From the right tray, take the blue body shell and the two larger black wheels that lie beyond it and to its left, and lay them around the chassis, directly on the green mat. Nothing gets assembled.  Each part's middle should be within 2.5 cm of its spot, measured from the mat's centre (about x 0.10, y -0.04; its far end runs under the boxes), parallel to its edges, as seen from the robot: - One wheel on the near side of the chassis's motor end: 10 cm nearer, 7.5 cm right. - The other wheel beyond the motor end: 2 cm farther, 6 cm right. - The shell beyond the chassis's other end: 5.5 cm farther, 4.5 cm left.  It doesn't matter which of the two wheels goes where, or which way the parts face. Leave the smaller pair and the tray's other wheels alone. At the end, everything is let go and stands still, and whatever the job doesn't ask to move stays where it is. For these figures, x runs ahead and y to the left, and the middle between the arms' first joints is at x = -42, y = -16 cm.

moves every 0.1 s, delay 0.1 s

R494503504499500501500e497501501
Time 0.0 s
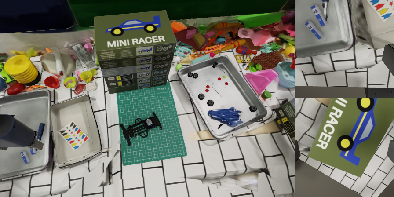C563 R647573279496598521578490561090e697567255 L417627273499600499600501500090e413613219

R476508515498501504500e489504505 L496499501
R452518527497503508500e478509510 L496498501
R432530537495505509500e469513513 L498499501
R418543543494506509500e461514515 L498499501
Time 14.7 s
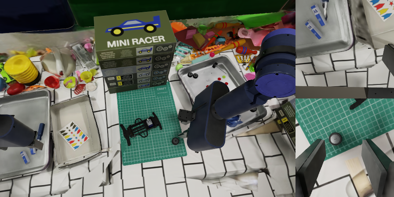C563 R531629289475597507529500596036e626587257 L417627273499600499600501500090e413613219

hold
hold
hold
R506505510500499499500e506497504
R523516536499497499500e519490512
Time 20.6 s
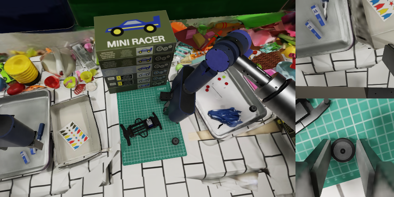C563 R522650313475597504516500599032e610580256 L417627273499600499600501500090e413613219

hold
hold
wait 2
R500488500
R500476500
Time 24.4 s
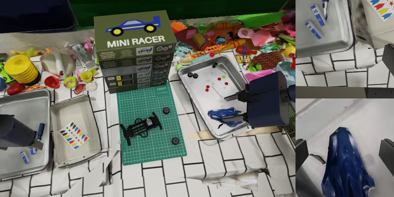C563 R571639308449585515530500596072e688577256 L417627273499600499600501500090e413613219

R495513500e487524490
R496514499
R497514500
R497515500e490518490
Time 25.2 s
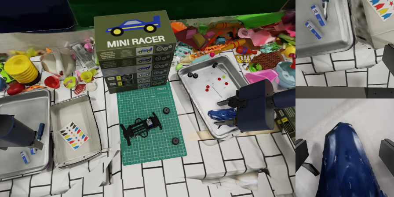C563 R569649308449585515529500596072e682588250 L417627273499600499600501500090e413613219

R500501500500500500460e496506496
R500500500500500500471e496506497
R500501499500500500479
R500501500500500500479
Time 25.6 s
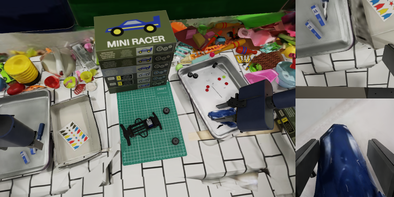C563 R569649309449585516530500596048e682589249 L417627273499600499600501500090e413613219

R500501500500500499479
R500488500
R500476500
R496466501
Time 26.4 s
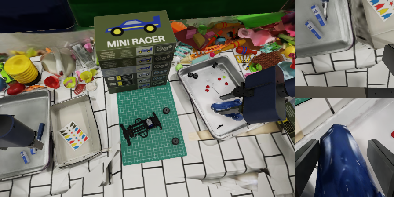C563 R563629309450585516530500595047e677585255 L417627273499600499600501500090e413613219

R496495501
hold
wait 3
R494501503500501500490e494500502
R477504510500503500490e478501507
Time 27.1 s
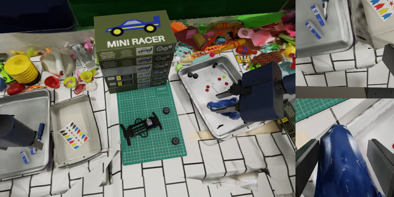C563 R561628309449585516530500595047e672586256 L417627273499600499600501500090e413613219

R455507517501504501490e458502511
R435510520501504501490e440501513
R421512519502504501490e426497512
R412513514503503499490e418493508
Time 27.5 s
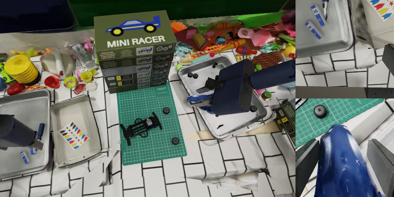C563 R542632317450584520537499593047e655586259 L417627273499600499600501500090e413613219

R410514507504502498490e414489502
R414511499505502497490e417487495
R424509493506501496490e424485489
R436506490507500496490e437485486
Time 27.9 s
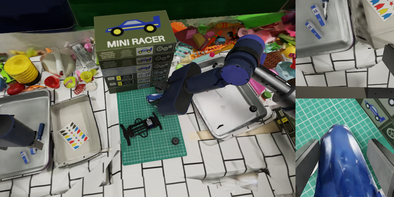C563 R503638319455585529541491591047e619581259 L417627273499600499600501500090e413613219

R452504490506499497490e453488487
R472501493503499498490e472493491
R489500496e489497496
hold
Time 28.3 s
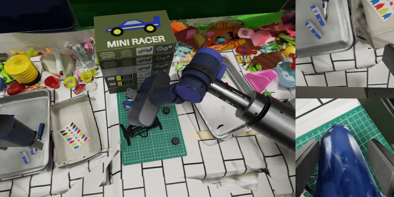C563 R489639315457584533539485591047e603577254 L417627273499600499600501500090e413613219

hold
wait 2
R497504504
R494507507
R492508508
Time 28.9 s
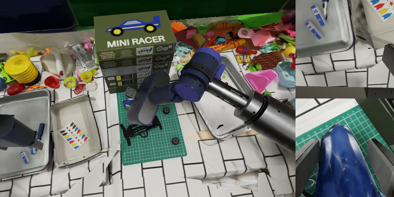C563 R490642318458584533540485590047e601577253 L417627273499600499600501500090e413613219

R491508506e483502487
R493510505e484504486
R494513503
R496511503
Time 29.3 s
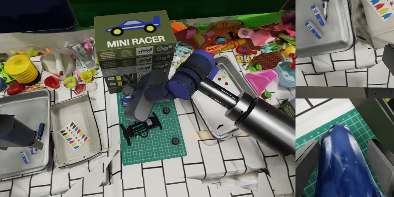C563 R487645320458584533540484590047e596576250 L417627273499600499600501500090e413613219

R497508501
R498506500
R500503500500500500521
R500501500500500500522
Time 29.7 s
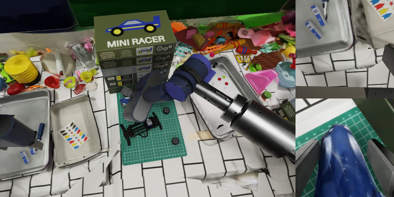C563 R485647321457584533540484590057e593575248 L417627273499600499600501500090e413613219

R500501500500500500511
Re500504497
hold
hold
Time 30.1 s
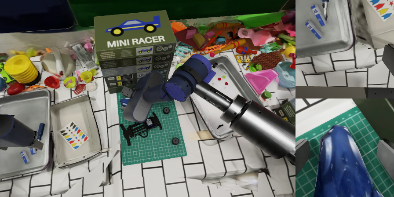C563 R485648321457584534540484590068e593576248 L417627273499600499600501500090e413613219

R500488500
R500476500
R504463496501500500522
R509455492501501500522
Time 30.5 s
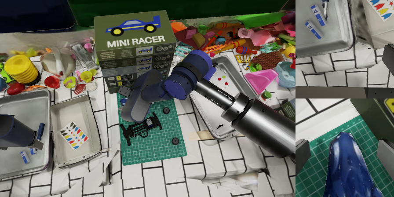C563 R484641319457584533539485591076e594575249 L417627273499600499600501500090e413613219

R515454486500500500506
R519454482e518514501
R519462484e512515496
R516469485
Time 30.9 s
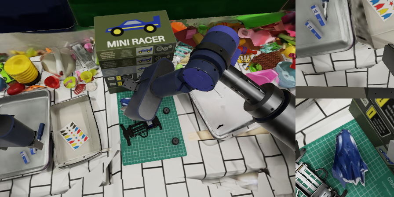C563 R490622312457584533539484591090e601577253 L417627273499600499600501500090e413613219

R510484493
R504495501
R502499503
R501498503
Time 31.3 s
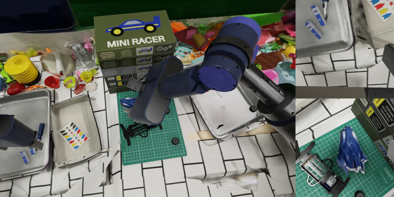C563 R493616309457584533539484591090e604579253 L417627273499600499600501500090e413613219

R500499502
hold
hold
hold
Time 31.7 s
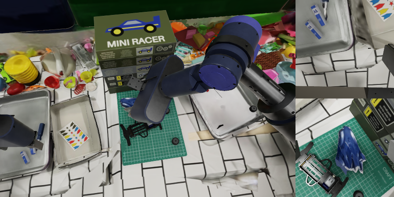C563 R494616310457584533539484591090e604579253 L417627273499600499600501500090e413613219

hold
hold
hold
hold
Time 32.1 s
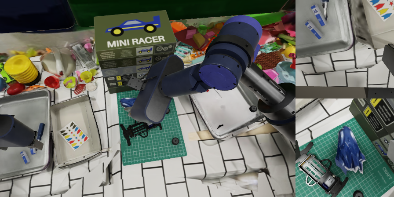C563 R494616310457584533540484591090e604579253 L417627273499600499600501500090e413613219

hold
hold
hold
hold
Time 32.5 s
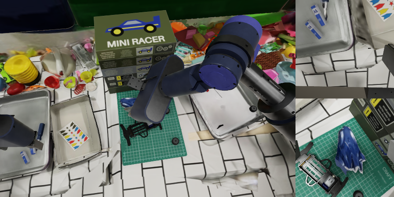C563 R494616310457584533540484591090e604579253 L417627273499600499600501500090e413613219

hold
hold
hold
hold
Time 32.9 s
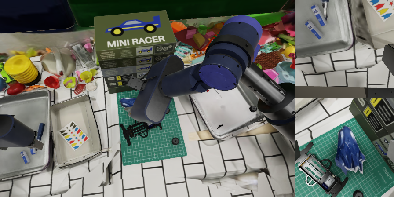C563 R494616310457584533540484591090e604579253 L417627273499600499600501500090e413613219

done
